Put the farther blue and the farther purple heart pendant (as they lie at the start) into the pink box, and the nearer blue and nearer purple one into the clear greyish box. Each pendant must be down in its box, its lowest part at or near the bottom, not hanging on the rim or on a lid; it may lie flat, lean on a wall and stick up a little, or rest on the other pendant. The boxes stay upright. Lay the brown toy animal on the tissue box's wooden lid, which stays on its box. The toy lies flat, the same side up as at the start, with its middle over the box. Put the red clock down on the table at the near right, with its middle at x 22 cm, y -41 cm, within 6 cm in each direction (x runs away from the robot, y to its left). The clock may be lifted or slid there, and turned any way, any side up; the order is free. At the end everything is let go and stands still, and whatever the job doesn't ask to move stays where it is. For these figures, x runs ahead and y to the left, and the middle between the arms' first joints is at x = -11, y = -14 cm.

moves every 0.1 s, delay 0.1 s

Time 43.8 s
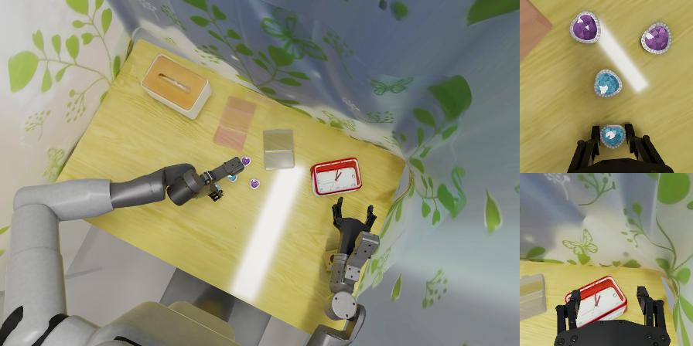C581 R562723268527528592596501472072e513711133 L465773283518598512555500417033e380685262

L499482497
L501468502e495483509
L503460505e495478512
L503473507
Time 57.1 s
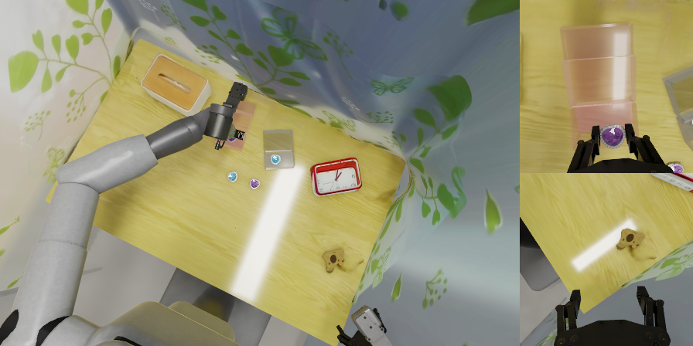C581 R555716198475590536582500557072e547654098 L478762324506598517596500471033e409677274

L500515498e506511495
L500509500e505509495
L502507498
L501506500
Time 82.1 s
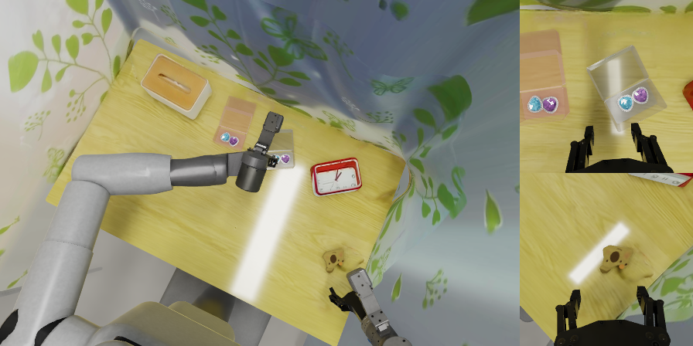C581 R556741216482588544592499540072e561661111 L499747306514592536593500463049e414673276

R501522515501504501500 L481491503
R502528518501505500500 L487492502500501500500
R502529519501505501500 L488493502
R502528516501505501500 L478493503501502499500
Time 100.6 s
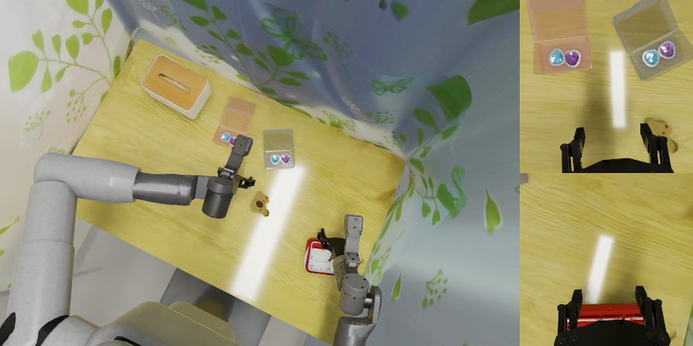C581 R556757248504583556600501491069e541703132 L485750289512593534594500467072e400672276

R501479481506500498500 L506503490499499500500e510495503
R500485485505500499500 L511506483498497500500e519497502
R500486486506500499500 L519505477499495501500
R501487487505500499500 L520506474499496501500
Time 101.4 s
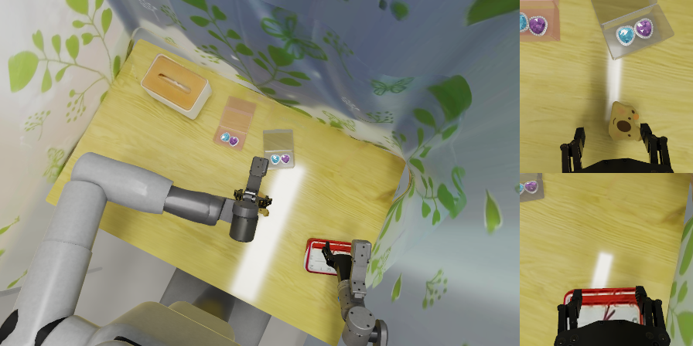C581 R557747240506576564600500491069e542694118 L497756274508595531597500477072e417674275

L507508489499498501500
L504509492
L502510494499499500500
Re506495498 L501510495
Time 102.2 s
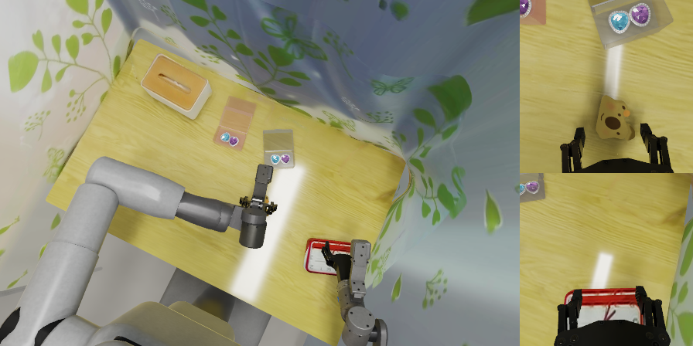C581 R557747240506576565600500491069e543692118 L499761271506595530598500481072e422677273

L501505496
L500503497
L500502498
L500502498
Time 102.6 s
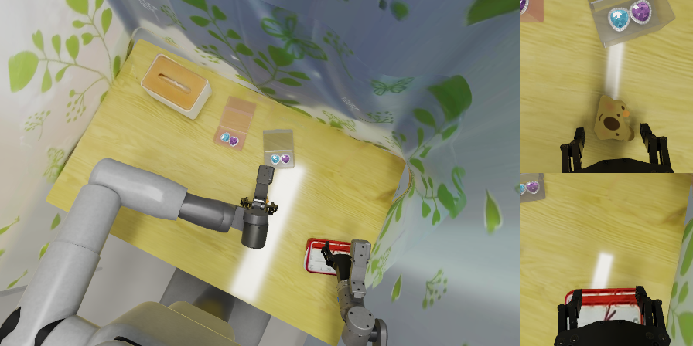C581 R556747240506576565600500491069e543692118 L500762271506595530598500481072e423677273

L500502498
L500502498
L500501498
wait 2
L499513500500503499500
L498525502500506499500
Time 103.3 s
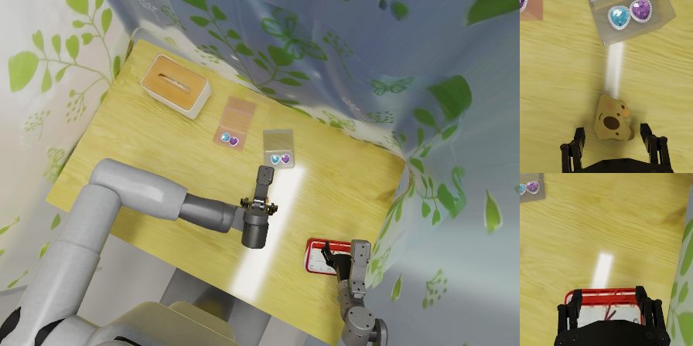C581 R556747240506576565600500491069e544692118 L501764270508595530598499479072e422678273

L494525503500504501500
L496518503
L499511501
L499507500
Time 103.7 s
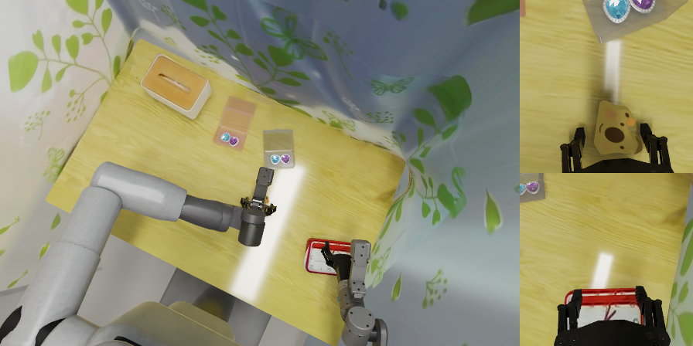C581 R556747240506576565600500491069e544692118 L499772271508595530597499476072e422680271

L500503500500500500462
L500501500500500501462
L500500500500500500475
L499500501500500500491
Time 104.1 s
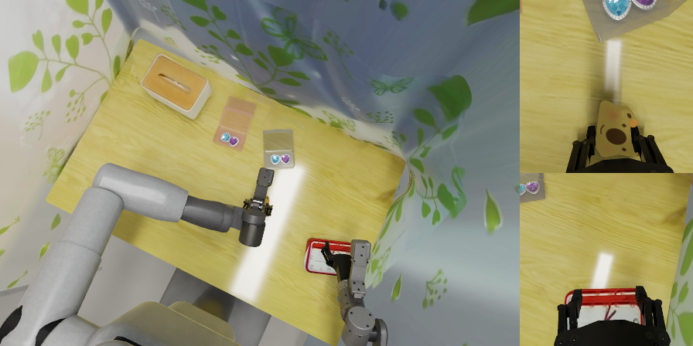C581 R556747240506576565600500491069e544692118 L499773271508595530597500476044e422681271

L499500501500500500492
L499500501500500500492
L499490501
L500480500
L502467502
L502460503
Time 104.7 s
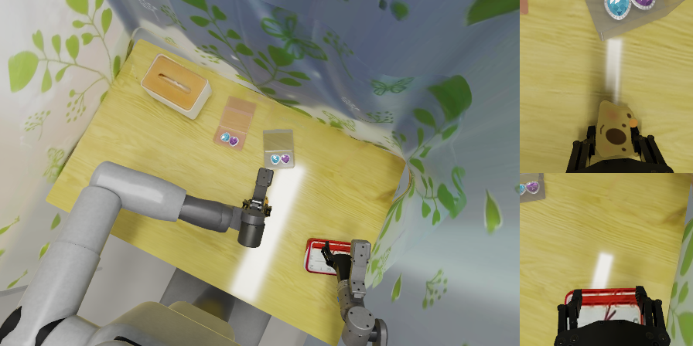C581 R556747240506576565600500491069e544692118 L498766270507596529597500476044e421679272

L503473504
L503490504e499500500
L500498502e499503499
hold
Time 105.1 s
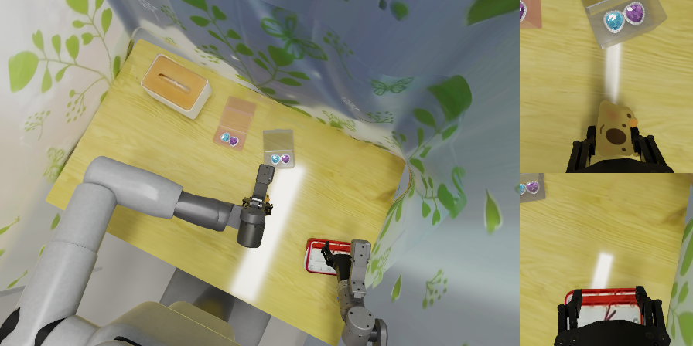C581 R556747240506576565600500491069e544692118 L499760271508595530597499476044e420676274

hold
hold
L497490504
L495480508
L490477520
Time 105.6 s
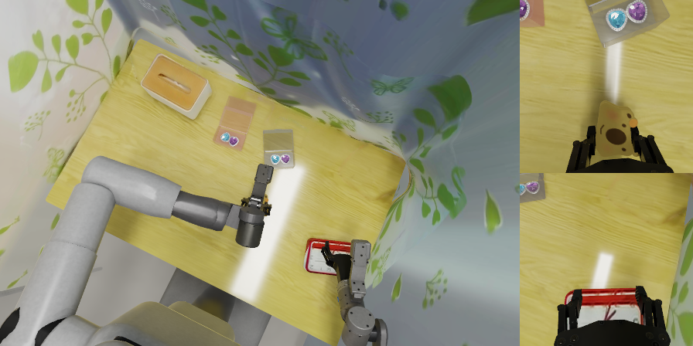C581 R556747240506576565600500491069e544692118 L497757271507596529597500476044e418675275

L485480528502499500490
L482483531
L490488519
L490492520
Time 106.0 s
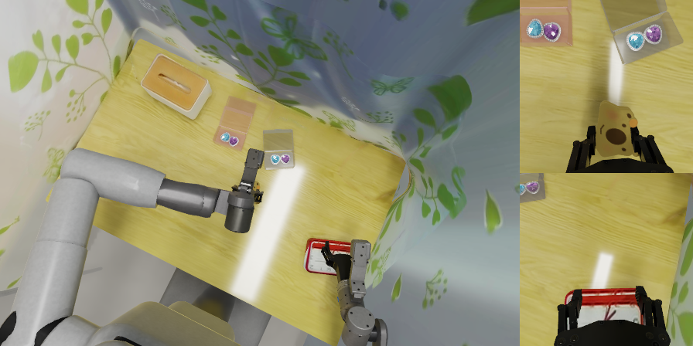C581 R556747240506576565600500491069e544692118 L491751281506595530597501477044e410670277

L485492524500499499490
L480491532
L488493522
L488494522
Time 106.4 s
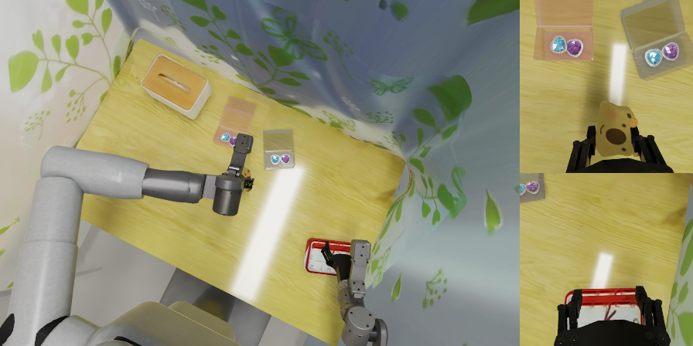C581 R556747240506576565600500491069e544692118 L484749290506595530598501478044e403667278

L484493527
L480492533501498500490
L487494523
L487495523e486500497
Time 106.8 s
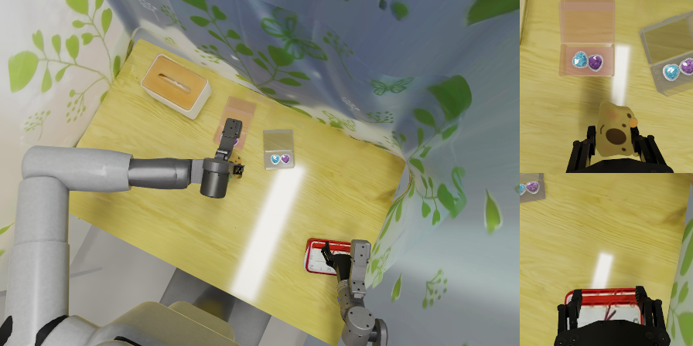C581 R556747240506576565600500491069e544692118 L477747300506595530598501479044e396664277

L484494528500499499490e483500496
L479495531
L486497520
L486496522
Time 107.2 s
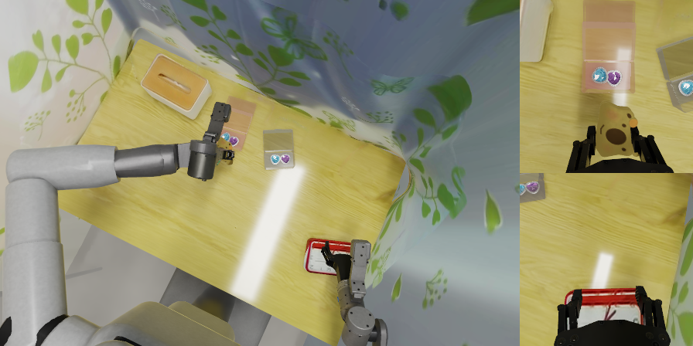C581 R556747240506576565600500491069e544692118 L470746309506595530598501479044e390663276

L484494528500499499490
L479492534
L487494523
L487494523501498500490e493503497
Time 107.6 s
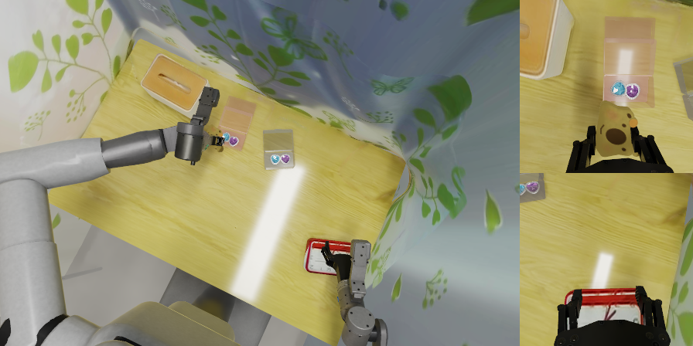C581 R556747240506576565600500491069e544692118 L463744319506595529598500480044e386662275

L484493527e493504497
L478496531
L485498521
L485496522
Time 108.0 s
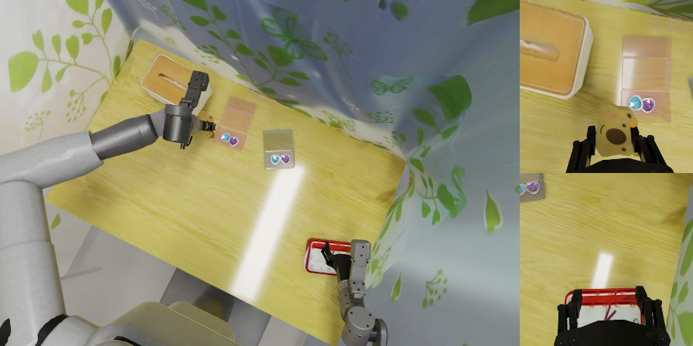C581 R556747240506576565600500491069e544692118 L456743328505595530598501481044e384662275

L483493528501499499490
L478491534501497500490
L486494523e499504499
L487494523e500506499
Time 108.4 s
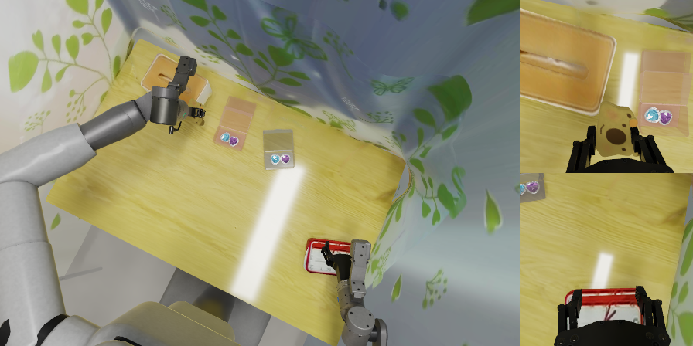C581 R556747240506576565600500491069e544692118 L448740339505595530599501483044e383661274

L484497524
L479496530500498499490
L487496522
L488496522
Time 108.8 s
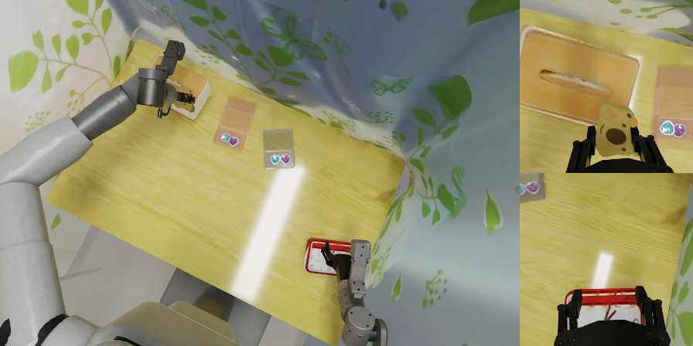C581 R556747240506576565600500491069e544692118 L441740348505595530599500484044e384662274

L485498527
L480498531501498500490e510504503
L487498521e509504502
L492506514
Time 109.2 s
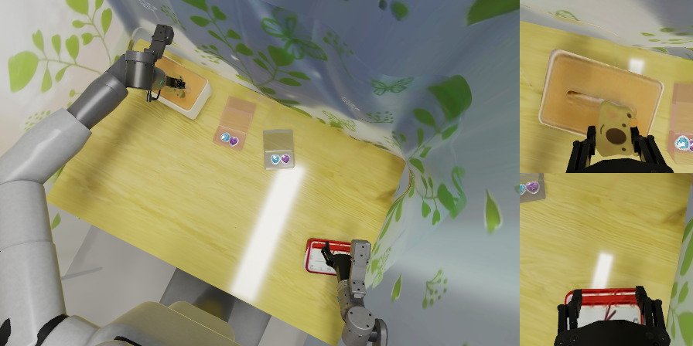C581 R556747240506576565600500491069e544692118 L434739358505595531599500485044e386662275

L491510514
L490509513
L495505507
L499506504
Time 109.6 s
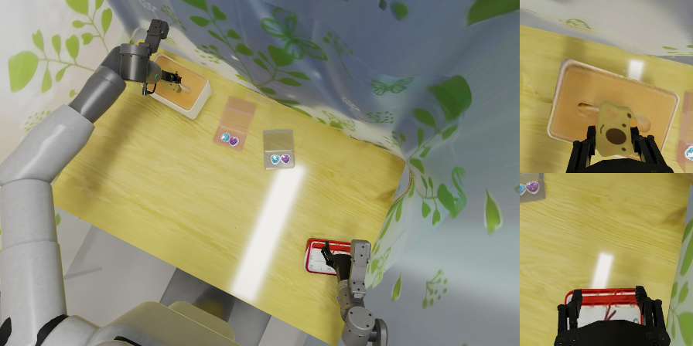C581 R556747240506576565600500491069e544692118 L431743362505595530599500485044e389663276

L501508503
L500509501
L499509500
L500508500
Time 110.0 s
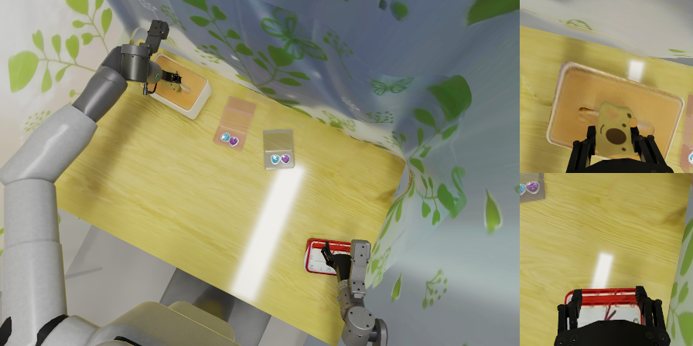C581 R556747240506576565600500491069e544692118 L431745363505595531599500485044e391663276

L500508500
L500508500e504497502
L500507500e504496502
L500501503501499501515
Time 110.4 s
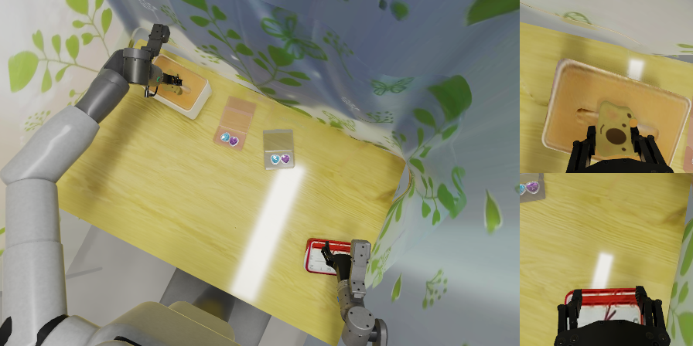C581 R556747240506576565600500491069e544692118 L430749362505595530599500485044e391664277

L501498503501499500515
L501498501500500500511
L501498501
L501498501
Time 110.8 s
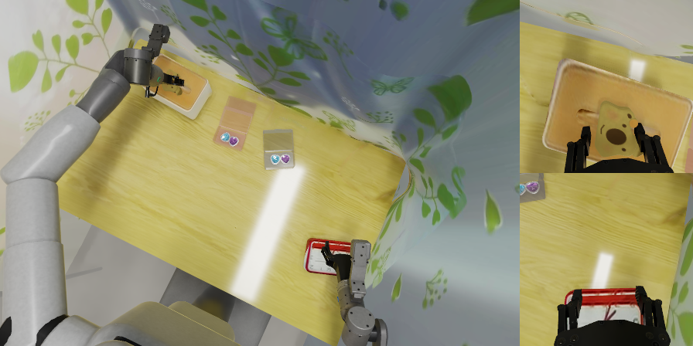C581 R556747240506576565600500491069e544692118 L430749363504595530599500486058e392663277

L502498501
L501499501
hold
hold
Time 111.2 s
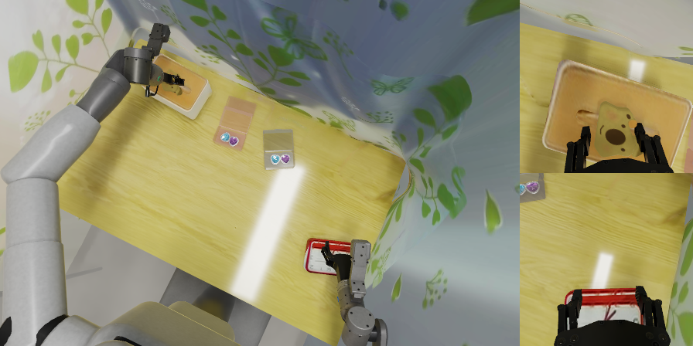C581 R556747240506576565600500491069e544692118 L431748363504595530599500486058e392663277

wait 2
L500483500
L500466500
L499465499501502499500
L497473495502503499500
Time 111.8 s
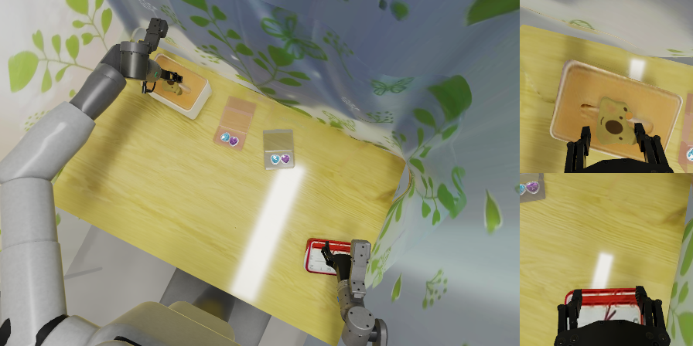C581 R556747240506576565600500491069e544692118 L431739362505595530599500484058e387660276

L490477484502505500515
L487475477502506500515
L488481480501505500509
L493488485501504499500
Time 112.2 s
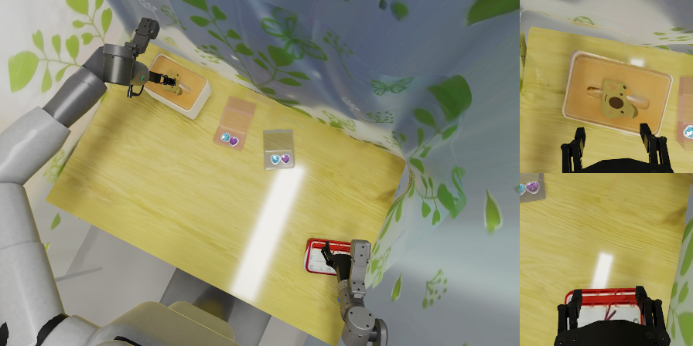C581 R556747240506576565600500491069e544692118 L427730355507595532597500477072e377656272

L494492489
L494494491500502500500
L496495494
L497495495
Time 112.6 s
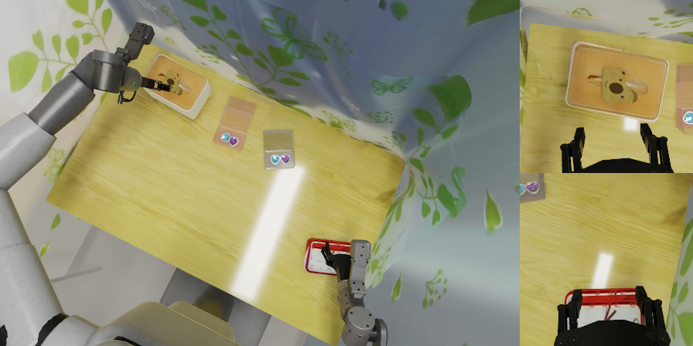C581 R556747240506576565600500491069e544692118 L425728351508595531597500474072e371655270

L497498495501501500500
L496501496
L496504495501501499500
L497505495e494495497
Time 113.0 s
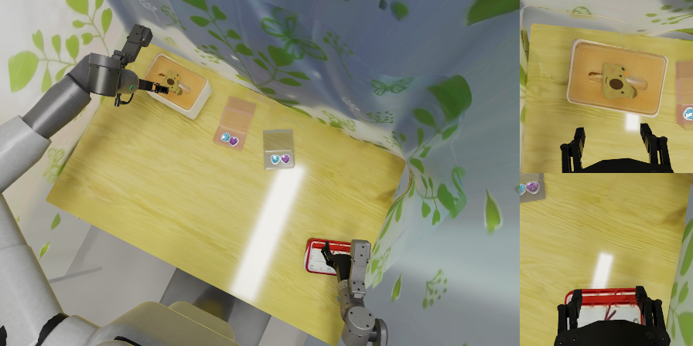C581 R556747240506576565600500491069e544692118 L424728349509594533596500472072e369654268

L497504496e497495499
hold
hold
hold
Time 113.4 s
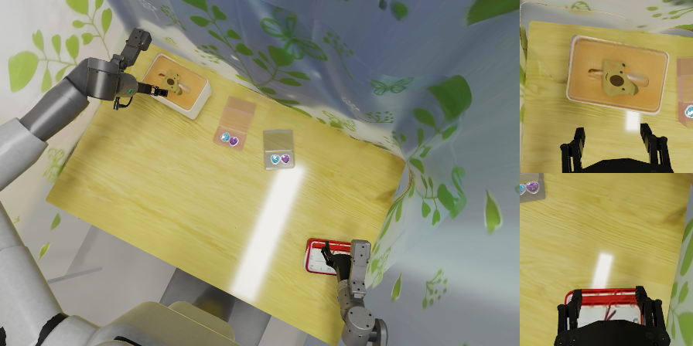C581 R556747240506576565600500491069e544692118 L423729348509594532596500472072e368653268

hold
hold
hold
hold
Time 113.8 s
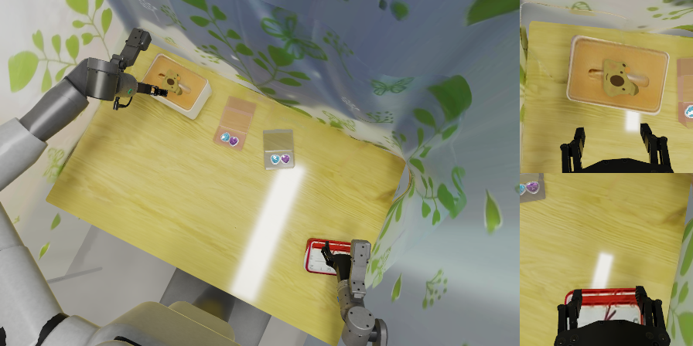C581 R556747240506576565600500491069e544692118 L423729348509594533596500472072e368653268

hold
hold
hold
hold
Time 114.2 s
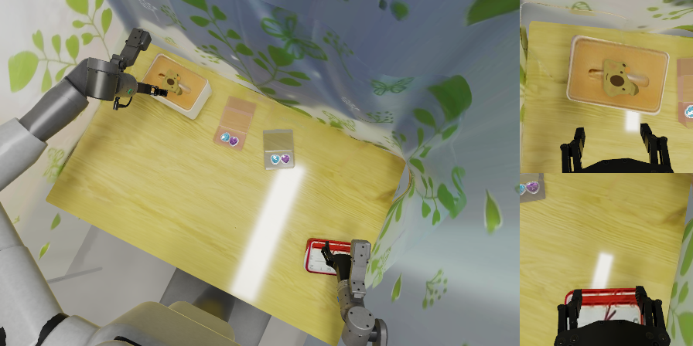C581 R556747240506576565600500491069e544692118 L423729348509594533596500472072e368653267

hold
hold
hold
hold
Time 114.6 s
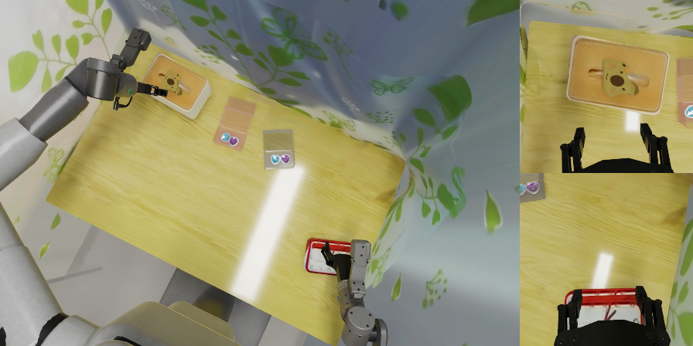C581 R556747240506576565600500491069e544692118 L423729348509594533596500472072e368653267

done
